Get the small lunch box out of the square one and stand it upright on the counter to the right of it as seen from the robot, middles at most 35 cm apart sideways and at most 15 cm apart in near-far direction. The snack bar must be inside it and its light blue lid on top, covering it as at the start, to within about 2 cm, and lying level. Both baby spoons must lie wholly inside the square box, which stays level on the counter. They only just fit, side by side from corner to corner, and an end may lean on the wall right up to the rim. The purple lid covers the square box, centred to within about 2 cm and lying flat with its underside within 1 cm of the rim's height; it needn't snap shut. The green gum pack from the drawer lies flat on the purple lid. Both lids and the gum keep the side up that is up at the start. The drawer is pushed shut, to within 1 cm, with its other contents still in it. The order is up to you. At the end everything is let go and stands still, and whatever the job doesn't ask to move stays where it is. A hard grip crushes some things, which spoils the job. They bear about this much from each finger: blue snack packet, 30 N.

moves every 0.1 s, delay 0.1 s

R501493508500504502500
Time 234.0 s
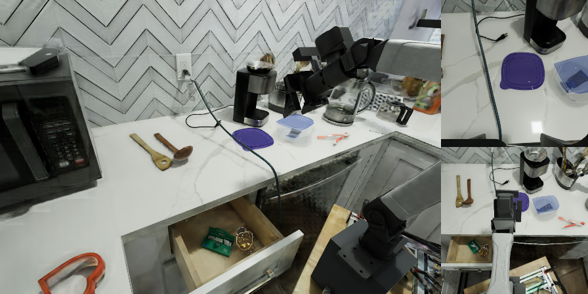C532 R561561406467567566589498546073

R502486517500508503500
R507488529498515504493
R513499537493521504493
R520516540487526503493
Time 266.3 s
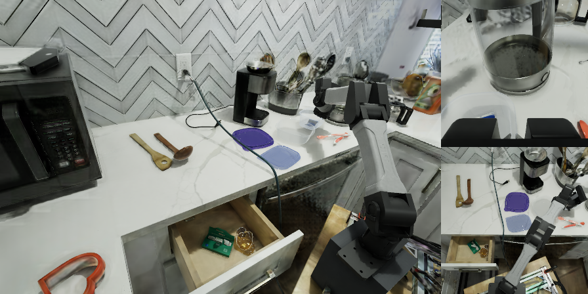C532 R636601495563546563567508426004

R501504498
R501504497
R501504497
R501503497
R501503497
R501503497
R501503497
R501503497
R501503497
R501503498
R501503498
R501503498
R500503498
R500503498
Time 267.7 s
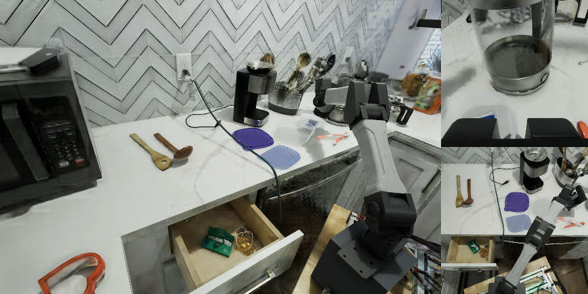C532 R636602495563546562567508426004

R500503498499500500520
R500503498499500501520
R500502499499500501518
R499495502
R499486506505500501500
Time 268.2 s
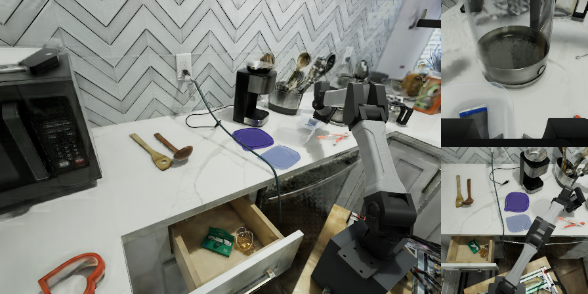C532 R636606493564549559567503426025

R499483507506500501500
R499483507506500501500
R499483507506500501500
R499469508509500501500
R499456508511500501500
R499443508513500500500
R499430509515500500500
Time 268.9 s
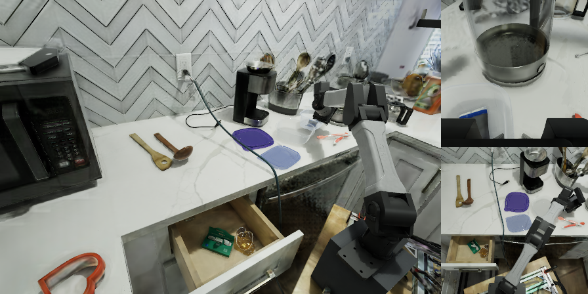C532 R636606493564549559567502426024

R499411508519499500500
R499421507517499500500
R499414505518499500500
R490422500517499501500
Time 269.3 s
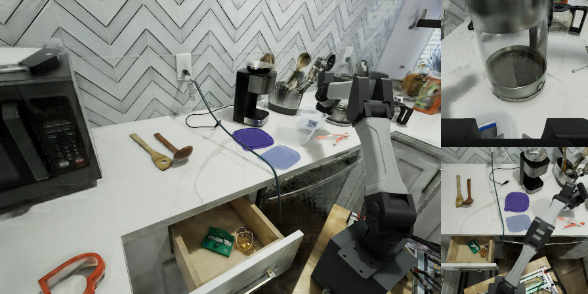C532 R637590494564542564567510426024

R481427495515499502500
R468442489513499504500
R458458485510500505500
R449473483508500506500
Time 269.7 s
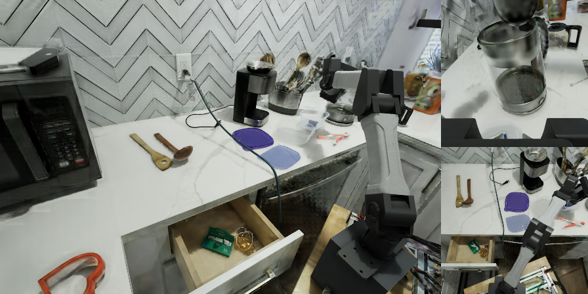C532 R633576491564538567566518427024

R460481489506500505500
R465485485505501505500
R468483480505502505500
R466481473505503505500
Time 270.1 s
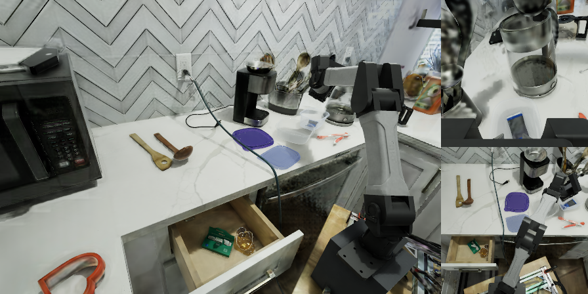C532 R620576489560539569568521429024

R474477480506503504500
R468476479506502504500
R467479475505501505500
R466484468504502505500
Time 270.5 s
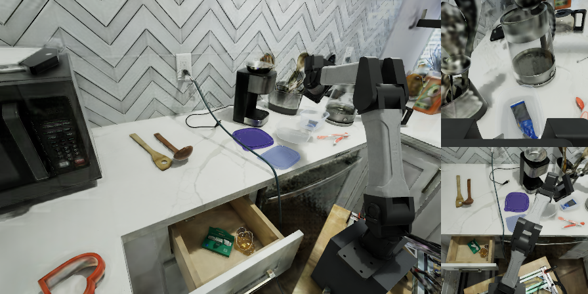C532 R610575483560540569566525429024

R464485465504502505500
R464486464505502505500
R466486465505502505500
R470487463505502504500
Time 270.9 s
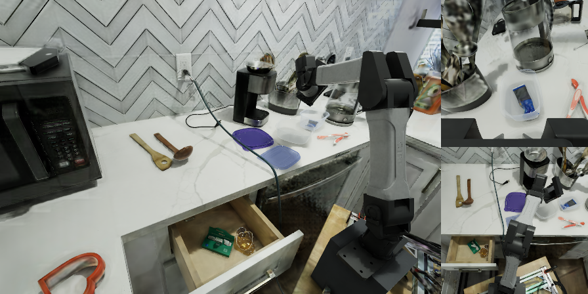C532 R598576473558542570565528430024

R472488462505503504500
R473489460505503504500
R474489459505502504500
R476491457505502504500
